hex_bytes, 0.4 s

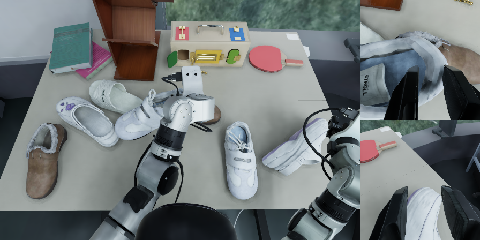R 441 491 256, 47 36 81, 87 0 -50, 34. L 16 496 340, -18 73 65, 98 13 12, 20. Camera 688, 0 88 47, 100 0 0

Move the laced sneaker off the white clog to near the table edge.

80080080080080080092F61F95D7EB88A74777EFFF
